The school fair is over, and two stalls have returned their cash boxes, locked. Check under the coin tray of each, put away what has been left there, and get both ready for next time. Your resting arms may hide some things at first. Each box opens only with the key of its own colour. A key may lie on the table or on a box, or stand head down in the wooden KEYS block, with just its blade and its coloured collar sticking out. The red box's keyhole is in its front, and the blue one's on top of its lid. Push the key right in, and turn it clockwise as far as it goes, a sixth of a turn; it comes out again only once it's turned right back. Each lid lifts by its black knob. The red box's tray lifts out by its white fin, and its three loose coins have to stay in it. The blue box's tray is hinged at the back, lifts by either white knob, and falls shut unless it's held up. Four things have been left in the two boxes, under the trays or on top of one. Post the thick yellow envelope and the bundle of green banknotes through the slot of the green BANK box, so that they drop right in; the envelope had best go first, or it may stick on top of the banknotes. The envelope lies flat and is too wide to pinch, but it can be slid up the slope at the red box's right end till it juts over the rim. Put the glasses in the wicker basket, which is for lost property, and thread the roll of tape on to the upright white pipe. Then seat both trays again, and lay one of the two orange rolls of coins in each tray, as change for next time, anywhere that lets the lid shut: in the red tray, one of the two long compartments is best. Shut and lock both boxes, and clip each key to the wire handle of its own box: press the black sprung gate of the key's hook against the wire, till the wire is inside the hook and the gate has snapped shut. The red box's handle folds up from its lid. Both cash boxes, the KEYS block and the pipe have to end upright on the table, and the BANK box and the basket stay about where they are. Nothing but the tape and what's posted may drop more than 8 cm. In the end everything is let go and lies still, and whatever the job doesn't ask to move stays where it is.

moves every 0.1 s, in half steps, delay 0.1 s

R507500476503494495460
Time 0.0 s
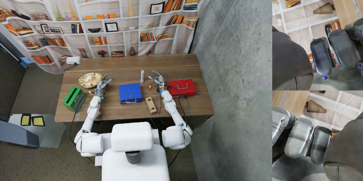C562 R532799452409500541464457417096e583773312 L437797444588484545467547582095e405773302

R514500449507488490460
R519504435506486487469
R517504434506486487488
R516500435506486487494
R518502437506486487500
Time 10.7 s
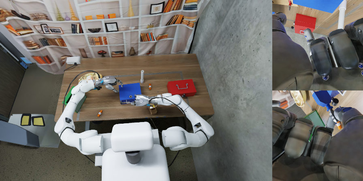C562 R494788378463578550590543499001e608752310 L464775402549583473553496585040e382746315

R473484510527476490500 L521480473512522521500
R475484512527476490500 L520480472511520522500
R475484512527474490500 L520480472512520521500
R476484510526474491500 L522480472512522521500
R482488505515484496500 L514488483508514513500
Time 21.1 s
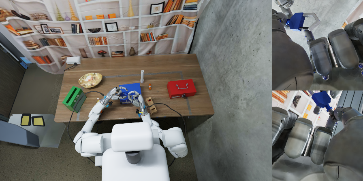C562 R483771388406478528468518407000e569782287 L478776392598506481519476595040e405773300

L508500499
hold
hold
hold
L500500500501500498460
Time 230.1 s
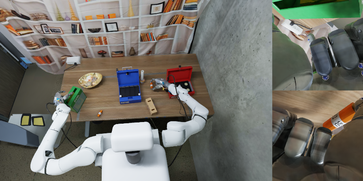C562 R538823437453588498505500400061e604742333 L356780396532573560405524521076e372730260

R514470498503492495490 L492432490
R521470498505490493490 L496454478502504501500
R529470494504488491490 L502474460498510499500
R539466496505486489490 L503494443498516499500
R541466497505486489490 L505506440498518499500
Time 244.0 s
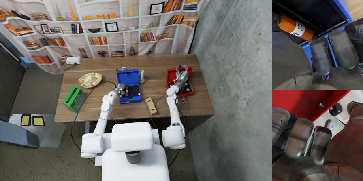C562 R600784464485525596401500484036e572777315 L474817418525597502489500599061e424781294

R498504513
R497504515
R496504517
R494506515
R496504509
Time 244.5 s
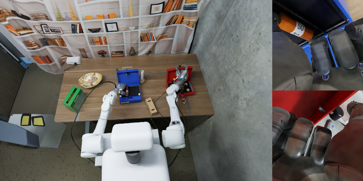C562 R600785467484525596401500484036e571776318 L474817418525597502489500599061e424781294

R499502504
hold
hold
hold
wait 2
R500500500500500500463
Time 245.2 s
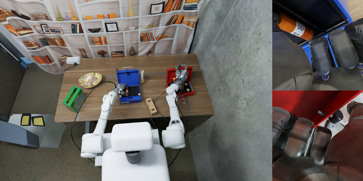C562 R600785468484525596401500484036e571775319 L474817418525597502489500599061e424781294

R500500500500500500463
R500500500500500500489
R500500500500500500489
R500500500500500500489
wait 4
R503492482496500499490 L500500500498498499520
R504484463493500500490 L500500500498498499520
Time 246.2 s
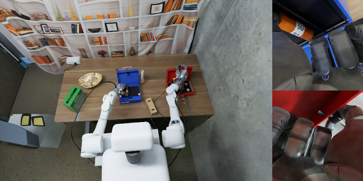C562 R600785467485526595401500484014e572776317 L475817418526597502489501599061e424781295

R506480450491500499490 L497472498500500500518
R507482449491500499490 L496446495
R507486449491500499490 L494432501505510503500
R508490447491500499490 L493430507507520507500
R508492447491500499490 L487446508509528511500
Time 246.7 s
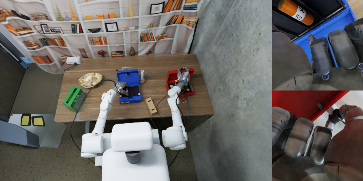C562 R601781456485533593401500484014e575778307 L475808417525597502494500600076e423780297

R508496447491500499490 L485456514512530514500
R508500447491498499490 L482468515511530515500
R509502445490498498490 L484470516511532515500
R509506445488500499490 L485470521514532515500
R508508447490500500490 L483472525514532515500
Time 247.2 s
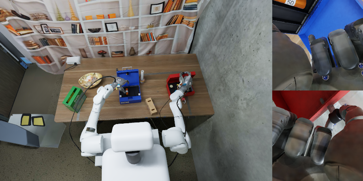C562 R603781443485541590401500484014e580778294 L473797419514599506526490596076e411773308

R508512447491500499490 L484472526514530515500
R510516448491500499490 L486474527514530515500
R508520450490500498490 L489472526515532513500
R508522450490500498490 L488472528515532513500
R507526451490500498490 L487472532515530513500
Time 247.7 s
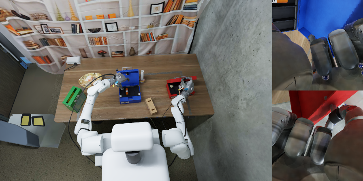C562 R605784430486549586401500484014e582777283 L471791424506598517554483582076e404764320

R509528453491500499490 L486472534517530514500
R507530456490500500490 L485472536518528515500
R508532457488500499490 L485470536518528515500
R509534460490500498490 L486470537517528514500
R508538461490500498490 L485468538518528515500
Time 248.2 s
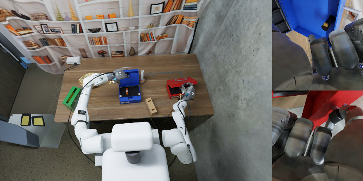C562 R607791421486555582401500484014e583775275 L468785431500595530574479564076e401752331

R506540463491500499490 L485468538518528515500
R507542466491500499490 L486466537518528515500e484424543
R506544470490500498490 L484466537520526517500e479422537
R507544473490500498490 L478470538522524521500
R506546475490500498490 L481474533519524521500
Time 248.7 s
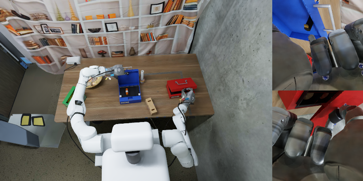C562 R608802413487563577401500484014e584773268 L464777442496587549591483538076e398736342

R506546477491500499490 L482472529521524519500
R505528486 L487482518514514512500
R502526490494500498490 L490488515512512511500e487464505
R502526490494502498490 L488490516512512514500e487462505
R504528491494502498490 L481488516514512515500
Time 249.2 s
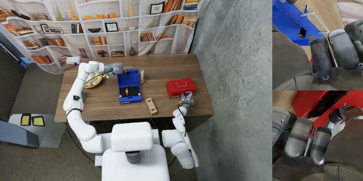C562 R608809410487567574401500483014e584773267 L461773446494580560596489524076e397727345

R503518492 L491492509509508509500
R503514495 L493500507507506507500
R503512495498500499490 L491502509509506509500
R503514495496500499490 L490504508509508509500
R503514495 L491502506509508509500
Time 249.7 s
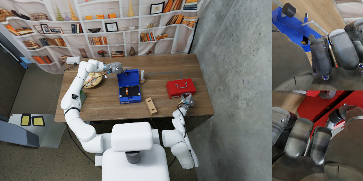C562 R608814408488569572401500484014e584773267 L457772449492574567599496517076e395723345

R503516495 L491504506509506509500
R503516495497500498490 L494502505507506507500
R503508495
R502504497
R504502498
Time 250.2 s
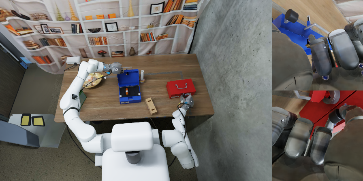C562 R608816408488570570401500483014e584773267 L456773450491570570599501512076e394722345

R504502498
R502500497
R502500497
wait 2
R504502498500502500527 L500518507500500500460
R504502498500502500527 L499534512500500500460
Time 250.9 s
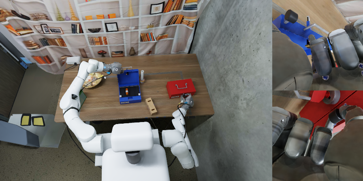C562 R608816408488570570401500483015e584772266 L456773450491570571599501512065e395722345

R507484480499500502520 L497542518498500499485
R506464463 L498540520
R521470456501498513500 L498522513
R530486457501494523500 L501508506
R541492463499494529500
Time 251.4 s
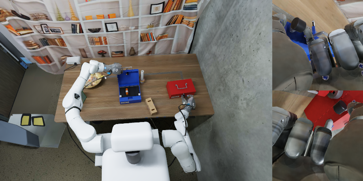C562 R611813400480569569402490481036e586768260 L455780454491570571599501512036e397723347

R545490468496494534500
R538490480493494534500
R535490488491494533500
R524496497489492534500
R522500501487494532500
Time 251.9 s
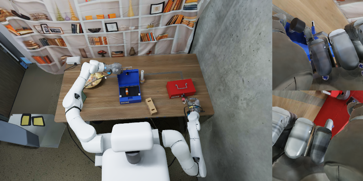C562 R616814395456564562411461477036e591763256 L455780454491570571599500512036e398723347

R515500506485496531500
R510504510483496532500
R506504512483496532500
R505504513481496531500
R506502509487498518500
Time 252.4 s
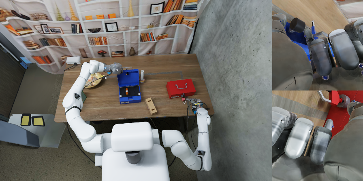C562 R616816396433556548429432482036e600761266 L455780454491570571599500512036e398723347

R505502511487500518500
R494508508482500526500
R499502512487500518500
R498496510486500520500
R490496508480498528500
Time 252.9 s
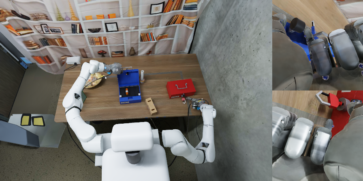C562 R616817397424550541442419491036e606758277 L455780454491570571599500512036e398723347

R498492510487500518500e529470542
R503498507495502507500e514484515
R504506498
hold
hold
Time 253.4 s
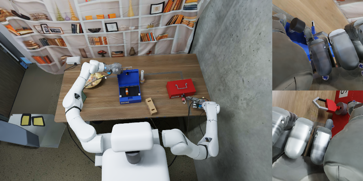C562 R616817398420546538449414496036e609755282 L455780454491570571599500512036e398723347

hold
hold
R491522506510502500500 L500500500500500500462
R489540509517504500500 L500500500500500500462
R484542501514504500500 L500498500500500500489
R487530505510504500500 L500498500500500500489
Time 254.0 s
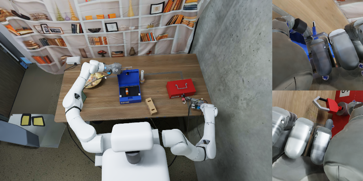C562 R614822399421543543449415490036e606758280 L455780454491570571599501512014e398723347

R486522510507504500500 L500498500500500500489
R484520508
R489512509504500501500
R491506509
R490506508
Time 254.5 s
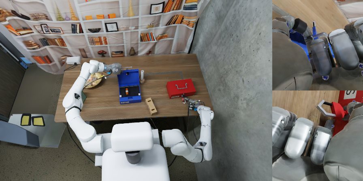C562 R611826401421541546449415487036e603762278 L455780454491570570599501512014e398723347

R489506509
R488506511
R487506508
R491504506
R497500505
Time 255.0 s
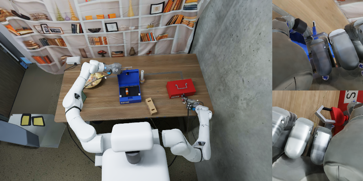C562 R609828402421541546449415487036e602763279 L455780454491570570599501512014e398723347

R499498504
hold
hold
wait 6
R500500500500500500462
R500500500500500500462
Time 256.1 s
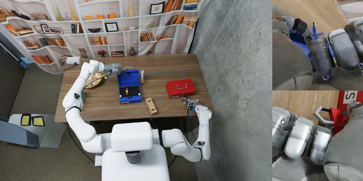C562 R609828403421541546449415487010e601763279 L455780454491570570599501512014e398723347

R500500500500500500491
hold
hold
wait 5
R500498500498502486497 L503490478497500500490
R500496500494502474497 L505480455
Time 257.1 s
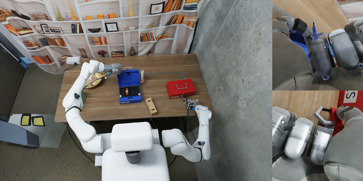C562 R609828403422542546447416488005e601763279 L455780454491571570599501512014e397723346

R499494502491500467497 L508478440496500499490
R499494502491500467497 L509482438496500499490
R499494502496500468497 L508486437496500499490
R499494502499500467497 L509490435496500499490
R499496502501500467497 L509494435494500498490
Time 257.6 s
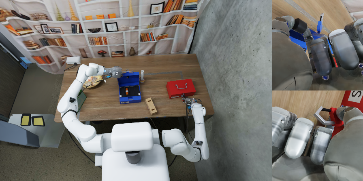C562 R609827403437564544427432493005e600765279 L456775439490574567599501513014e390724340

R499496502504500466497 L509498435
R499496502506500467497e498500486 L509502435496502499490e468496465
R499496502506500467497e501498488 L510506434494502498490e468492465
R499496502506500467497 L509512438
R499496502506500467497 L511514439496502499490
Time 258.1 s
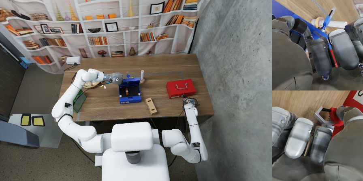C562 R609827403457577547411455492005e598766277 L458776423491577563599501513014e383725332

R499496502507498466497 L510520436494502498490
R499496502507498466497 L510524436494500498490
R498496503506500467497 L512528438
R496496502506500467497 L513532440494502498490
R498496503506500467497 L513540440492502497490e483502469
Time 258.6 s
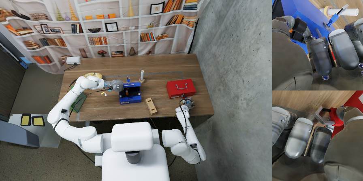C562 R609827403482584550402485490005e594768276 L460783408491580560599502513014e377727323

R498496503506500467497 L513544443492502497490e485502470
R498496503506500467497 L511550442491502499490
R498496503507500466497 L513556443491502499490
R498496503505500472497 L512560448491502499490
R498496503503500478497 L510564451491502499490
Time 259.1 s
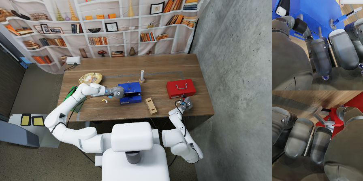C562 R609827402505584554401513490005e591771277 L461793397491582556599502513014e374728317

R499496502504498488497e475514494 L508566457492500497490
R498496499e475514487 L509564463492500497490
R498496499 L507544476494500498490
R500494497500500503498 L505536482
R501494496499500504498 L504538483494500498490
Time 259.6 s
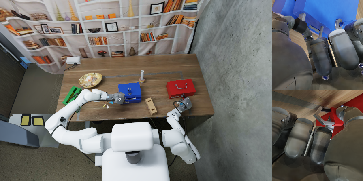C562 R609826402508583555402517489005e587773275 L462804391492584553599501512014e374732313

R501494496501500506498 L504540483494500498490
R501494498e487506491 L505528486
R501494498500500503498e487506491 L505522489
R501496496 L504522491e508520496
R501496496500500503498 L504524491496500499490e508520496
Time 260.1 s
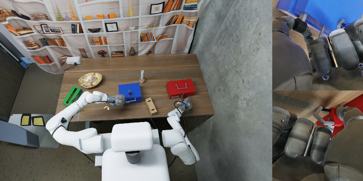C562 R609826401505584554401513489005e587773274 L462810389492585552599502512014e375734312

R501496496501500506498 L504520491
R501496498 L503518492
R502496497500500503498 L504520491
R502496497500500503498 L504518491497500498490
R501496498 L503512492
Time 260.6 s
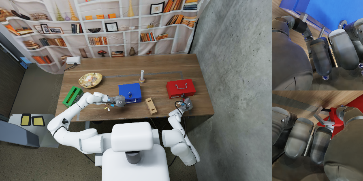C562 R609826400502584554401509489005e587773273 L462814388492586551599502513014e376736312

R501496498 L505508493
R502496501 L505506493
R502496501 L503506495
L503506495
L503504495
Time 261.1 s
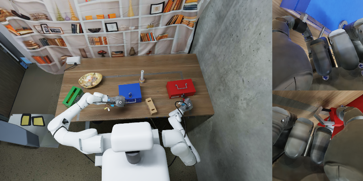C562 R609826400501584554401508489005e587772271 L462814388492586550599501513014e376737312

L503502495
L503502495
L503502495
L502502497
L502502497
L502500497
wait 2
R504498481 L501500498500502500527
R506498460 L501500498500502500527
R510498451 L501484488500500500520
R510502448 L492468487
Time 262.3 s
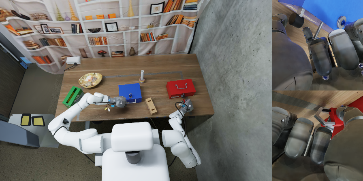C562 R610825395502584555401509489005e587770266 L464814386495587549599500512036e375736311

R516486457511498498498 L495456489508506503500
R520464468522496496498 L497456493510512502500
R522458476529494494498 L498462499516518499500
R520460482533494491498 L494470505518522498500
R513470492533494491498e476498468 L490482508520522497500
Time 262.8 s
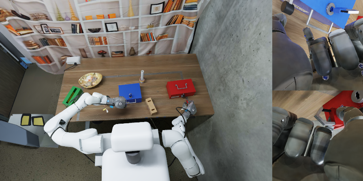C562 R613815390503571570402516488005e587766255 L465805383501583556600498501036e373732309

R507476500532494493498e467510484 L488490511522522493500
R494476515526494494498 L484498513520522492500
R486472527523494494498 L482502512519522491500e496506475
R472470539517492497498e473526520 L480504515520520489500e497510476
R470476543508494499498e466528520 L479502519521518488500
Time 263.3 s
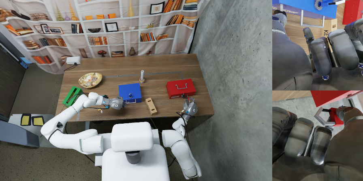C562 R612804394503550587404527487005e583767253 L464803385521571568597493478036e371730304

R474476548503496502498 L481502523521516488500
R473472552 L484504523521516488500
R469476554495496504498 L488504521521518488500
R467478557491494506498 L491504520521518488500
R473480559487496508498e494520543 L494500523521516488500
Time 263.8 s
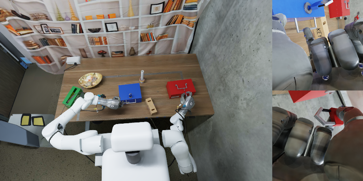C562 R605797407499550587405526484005e579773262 L462801389543551574589486457036e372734303

R475482563484498508498e495522553 L496500524521514488500
R483488566480498511498 L500498524522516486500
R486494568476498510498 L501500523522516486500e505458572
R493496541485498507498 L495506514513510495500
R495508535488498506498 L495510514513512495500e510470556
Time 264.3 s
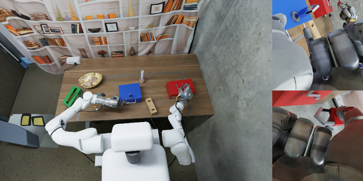C562 R602794420495562579404518480005e581776274 L465799393557534575582484445036e374734310

R500530532481500509498 L503504517516512492500e517472563
R500524534483500507498 L502506514515512496500
R499522529487500505498 L498512510511508498500
R501526520487500505498 L499510509508506499500
R500526514489500505498 L498510506508506499500
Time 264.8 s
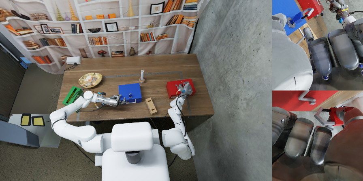C562 R602797428492570571403511478005e583777284 L467798396565520573576484437036e378729322

R499520512492500504498 L498506506507504500500
R498522510492500504498 L497508508507504500500
R500522510492498504498 L499504509506504499500
R500522510490498503498 L498504506506504499500
R500518507492500504498 L495506504
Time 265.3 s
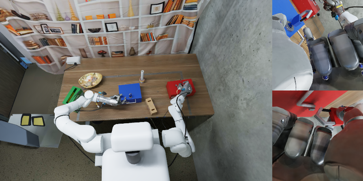C562 R603800431490574567403507477005e584776289 L469798398569514571572485433036e381728329

R497512505 L493508503
R497512500 L495504504
R497514498 L495502504
R497512498 L495500504
R497512498 L495500504
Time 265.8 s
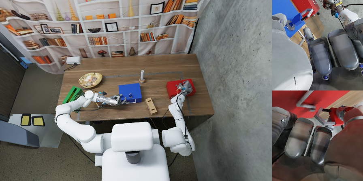C562 R603801432489574566403506477005e584776291 L469799398569514571572486432036e383728331

R497508498 L496500502
R498506499
hold
hold
hold
